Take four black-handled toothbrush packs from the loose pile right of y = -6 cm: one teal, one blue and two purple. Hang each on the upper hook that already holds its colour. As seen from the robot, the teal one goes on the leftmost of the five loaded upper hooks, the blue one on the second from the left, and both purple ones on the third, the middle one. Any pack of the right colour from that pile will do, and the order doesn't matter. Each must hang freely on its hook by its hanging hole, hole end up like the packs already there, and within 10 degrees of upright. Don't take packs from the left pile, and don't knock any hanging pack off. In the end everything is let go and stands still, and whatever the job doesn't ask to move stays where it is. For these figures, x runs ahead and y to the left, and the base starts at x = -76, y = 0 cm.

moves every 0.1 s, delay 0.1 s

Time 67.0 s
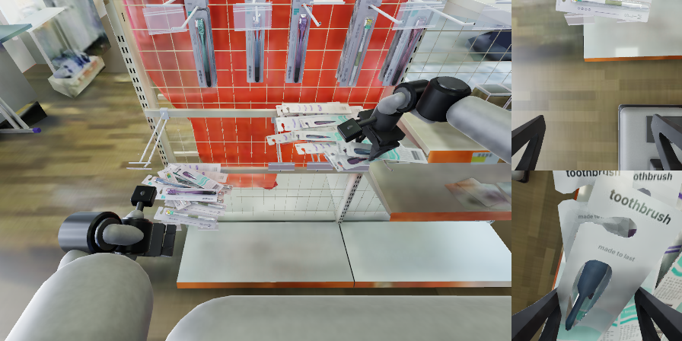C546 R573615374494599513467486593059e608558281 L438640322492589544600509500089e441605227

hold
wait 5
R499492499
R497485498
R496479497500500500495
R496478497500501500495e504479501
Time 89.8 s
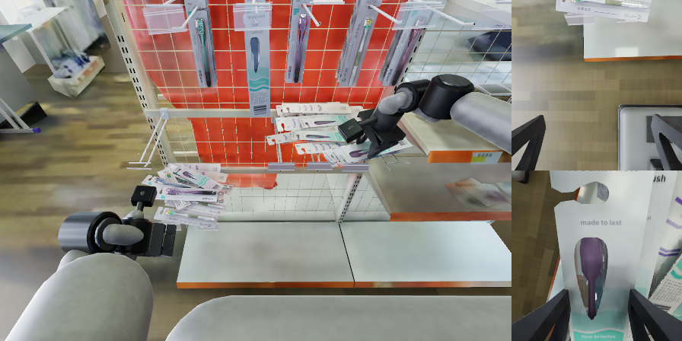C546 R572615373492599513465485593046e609553281 L438640322492589544600509500089e441605227

hold
R493480498507502502500
R487462496514504505500
R482458496516506507500
R485467498513509509500
R484476499511510511500
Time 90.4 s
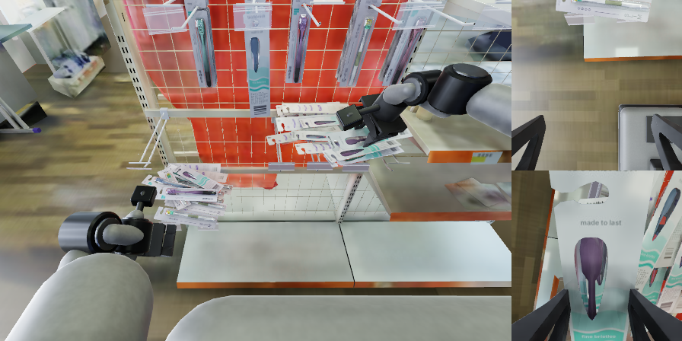C546 R565600373484593533476464590046e614549276 L438640322492589544600509500089e441605227

R481479500510510512500
R482481501510510512500
R482483501509510512500
R483485501508510513500
R482485501508510514500
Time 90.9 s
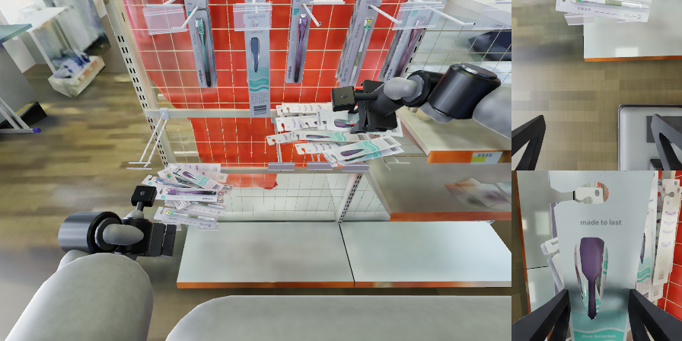C546 R557591374473581552503447585046e616551272 L438640322492589544600509500089e441605227

R482485501508510514500
R481486501508510514500
R482487501508510515500e496516500
R482487501507510515500e495517501
R485487502507510514500
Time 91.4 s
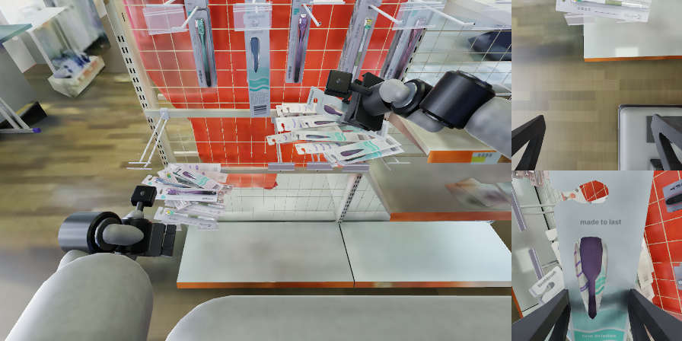C546 R550585375467565568533440573046e614560272 L438640322492589544600509500089e441605227

R484485503508510515500
R484488501507509516500
R484489500506509516500e486529500
R486487501507510516500e484527501
R487486502507510515500
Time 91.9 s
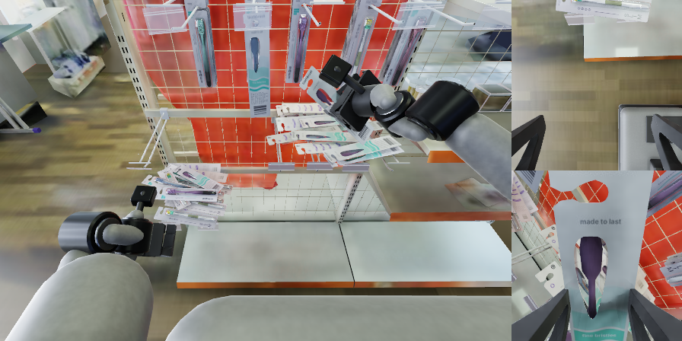C546 R544579376466549580557443559046e609573272 L438640322492589544600509500089e441605227

R488486501507510516500
R488487501506510516500
R489487501506510517500
R490487501507510517500
R491487501507510517500e467528497
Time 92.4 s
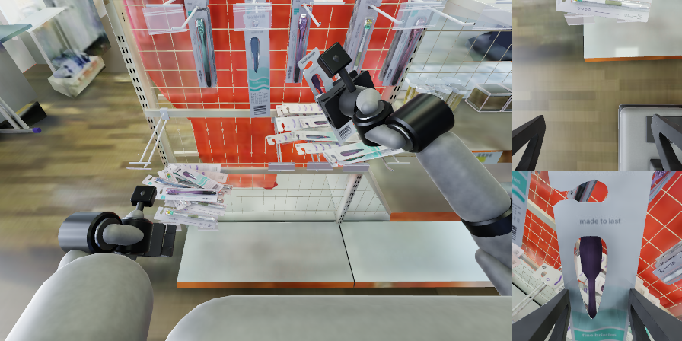C546 R539574378471531591580456540046e597588272 L438640322492589544600509500089e441605227

R491486502507510516500
R490485502507509516500
R493486502507510517500
R495488502507511517500e448526491
R494489502506510517500e444524490
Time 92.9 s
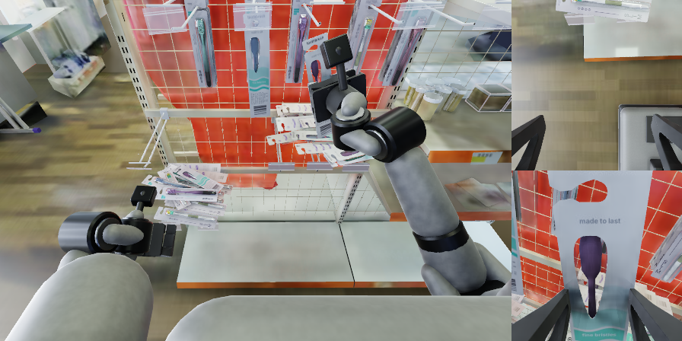C546 R536568378483514598595476520046e580600271 L438640322492589544600509500089e441605227

R493487502506509518500
R494484503506510517500
R497480503504507510500e462503502
R497479503502502504500e470499505
R499488502
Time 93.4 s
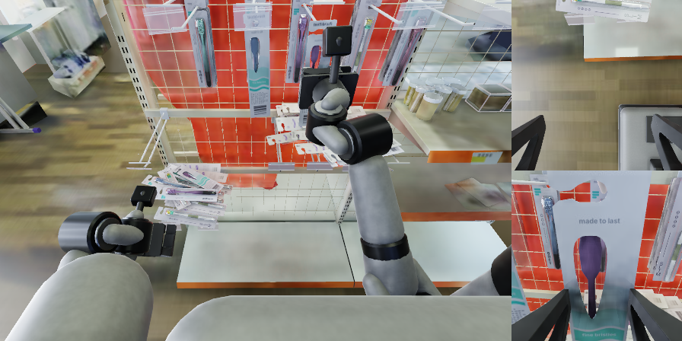C546 R533561380495503600600498505046e559607269 L438640322492589544600509500089e441605227

R499493500
R500496499
R500497499
R501497499
R500497499
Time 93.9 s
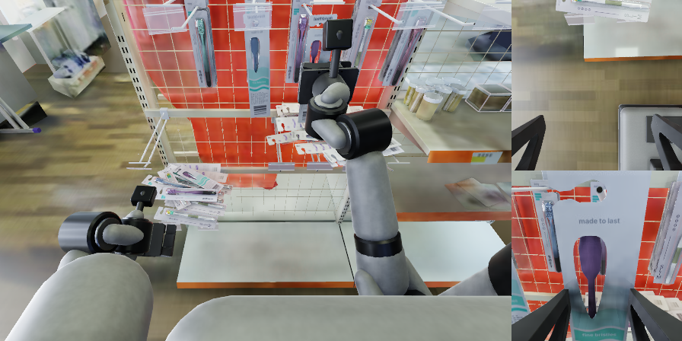C546 R532560380494503600600498506046e556606270 L438640322492589544600509500089e442605227

R501498499
hold
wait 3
R501499505
R502500510
R502500512
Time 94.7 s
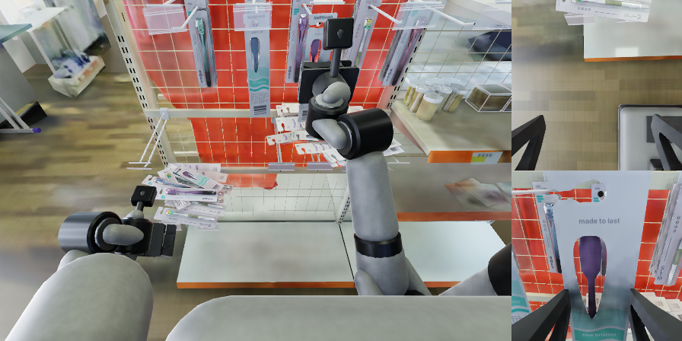C546 R532560381494503600600498506046e555606270 L438640322492589544600509500089e442605227

R502498512e482498502
R501497511e478498500
R502501511
R501506511
R504505512
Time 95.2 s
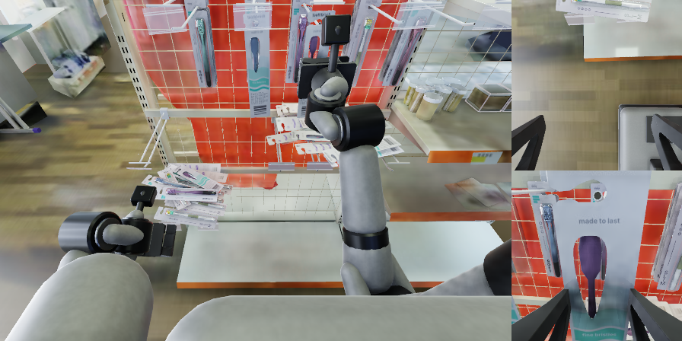C546 R533561386494503600600498506046e549606271 L438640322492589544600509500089e442605227

R502502511e487497501
R502502512e485497501
R502501512
R502503513
R501500512
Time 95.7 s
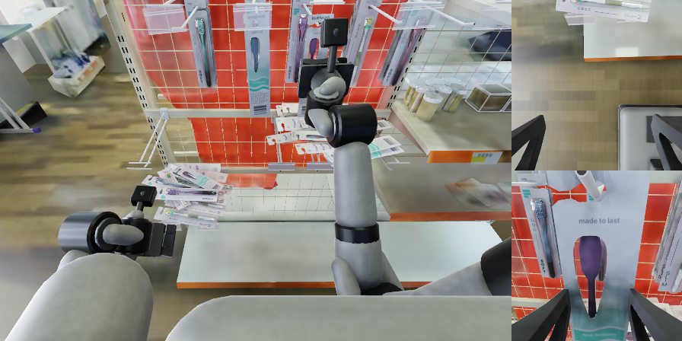C546 R533563391494504600600499506046e545605273 L438640322492589544600509500089e442605227

R501496508
R500496507e492496503
R501497508e491496503
R501499509
R502501509
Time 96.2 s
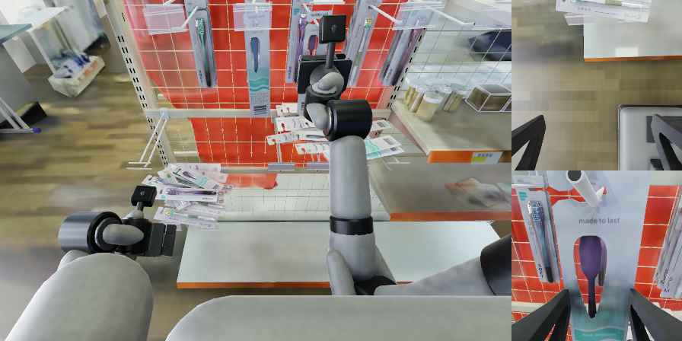C546 R533562394494503600600498506046e543603274 L438640322492589544600509500089e442605227

R501500507
R501497504
R500497503
R501497502
R501497502
R501497502
R501497502
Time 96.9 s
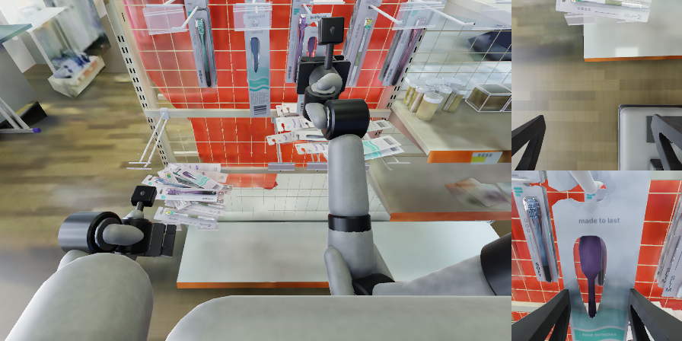C546 R533563396494503600600499506046e543603275 L438640322492589544600509500089e442605227

R500498501
R500498501
hold
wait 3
R500499500500500500514
R500499500500501500514
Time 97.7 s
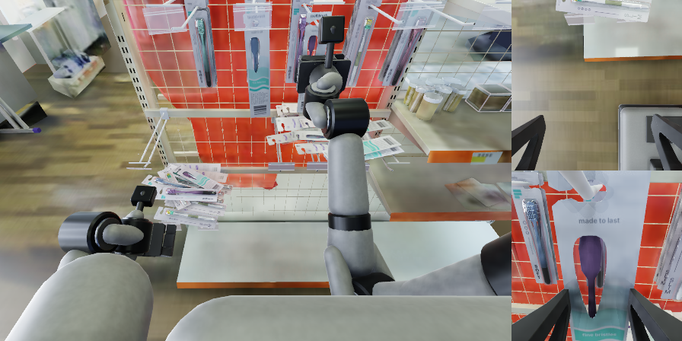C546 R534563396494503600600498506048e543603275 L438640322492589544600509500089e442605227

R500499500500501500509
hold
hold
hold
R501499486
R502499472
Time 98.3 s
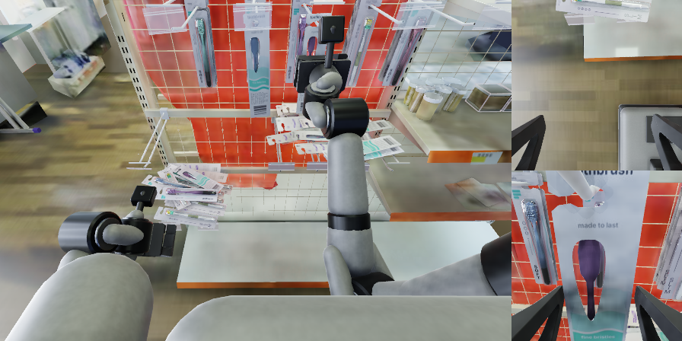C546 R534562395495502600600499505059e545603274 L438640322492589544600509500089e442605227

R507508473496496495500
R514524484491492489500
R517523490490490486500
R515515492491489485500
R514509493491488485500
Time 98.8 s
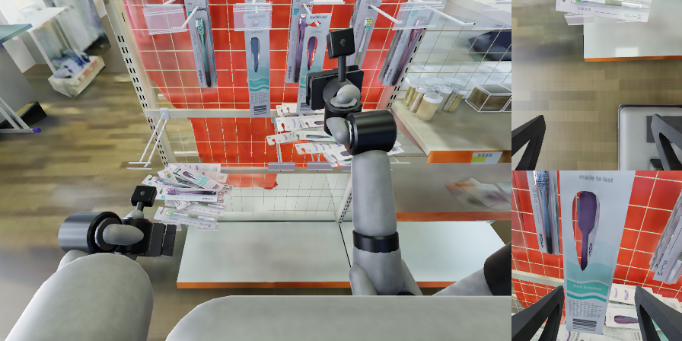C546 R538569387483515597597484519059e557606270 L438640322492589544600509500089e442605227

R517510494490488485500
R518511494490488486500
R518511495491488486500
R519512495490488486500
R520512495490488485500
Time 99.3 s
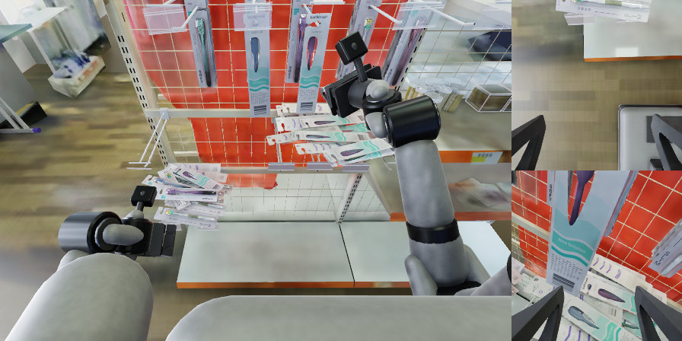C546 R547575385469536588584467543059e579600272 L438640322492589544600509500089e441605227

R523512496490489485500
R524515497489489485500
R523514498490488485500
R524512499490488485500
R525513499490488486500
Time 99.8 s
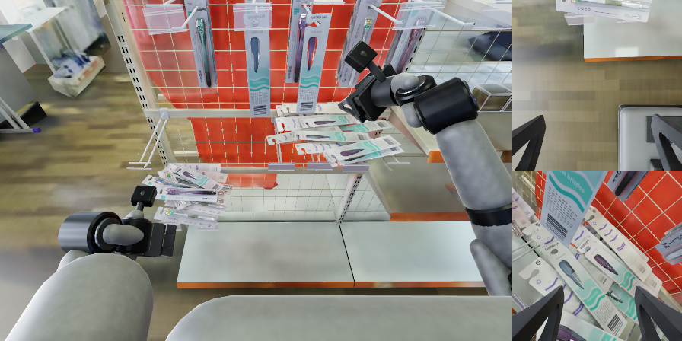C546 R558582384465559573563457565059e598587273 L438640322492589544600509500089e441605227

R526512499490488486500
R526513499490489485500e527461501
R525513500490489485500e523460503
R523514499490488485500
R524514500490488486500
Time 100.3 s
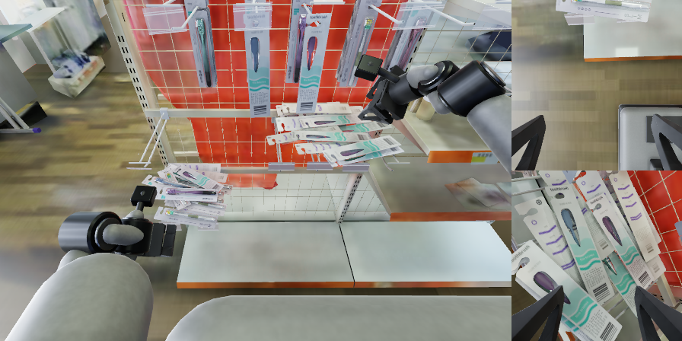C546 R569589384468576557540456581059e609572274 L438640322492589544600509500089e441605227

R524515501490488486500
R524514502490489485500
R522514502490489485500
R520513502491489486500
R520514503491489486500
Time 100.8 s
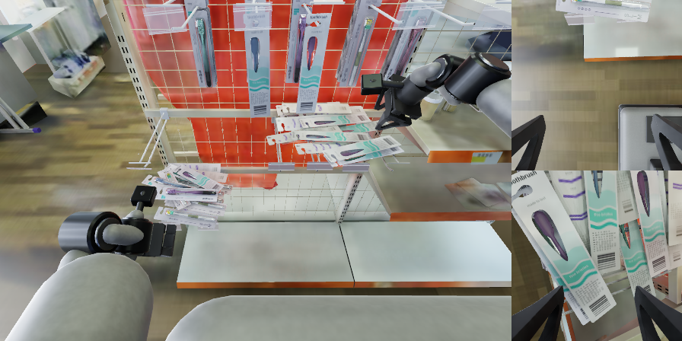C546 R582598385481592535509466594059e610560279 L438640322492589544600509500089e441605227

R516516503490488486500
R513517504490488487500
R512516505490488487500
R509516505491489487500e483486520
R505514504492491489500e484485518
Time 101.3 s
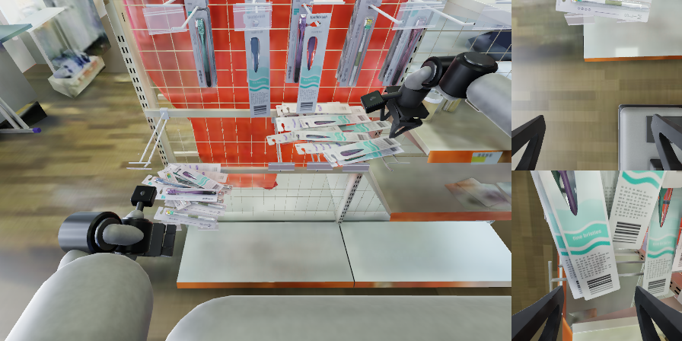C546 R590609387500599516483484597059e605555286 L438640322492589544600509500089e441605227

R503509504495493492500
R502501504498496496500
R501503502497497496500
R502507501496496495500
R501508501496496495500e489490509
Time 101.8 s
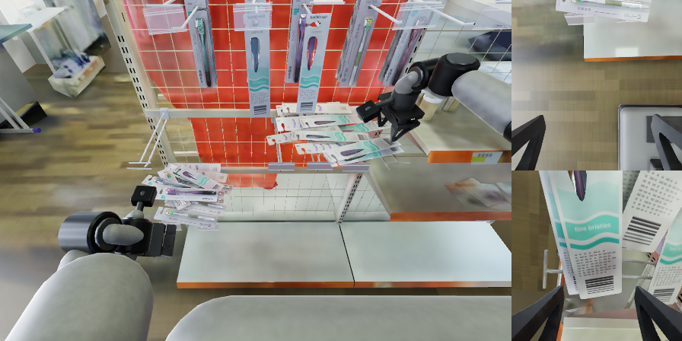C546 R592612389508599511474492596059e599552292 L438640322492589544600509500089e441605227

R500507500496496496500e490488509
R500503503498496496500
R500501504498496496500
R499503503498497497500
R499502500
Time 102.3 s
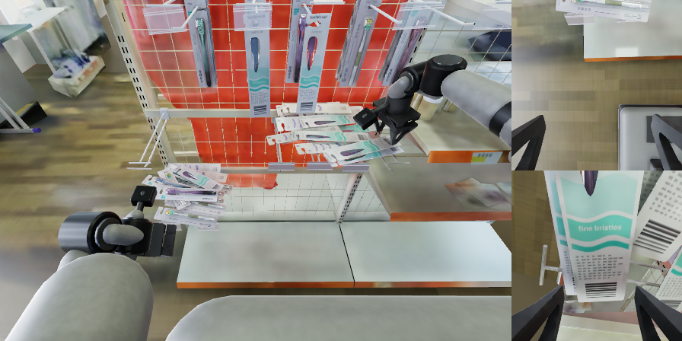C546 R593616389515599506467500594059e595550296 L438640322492589544600509500089e441605227

Re499494501
R501497500
R500498500
hold
hold
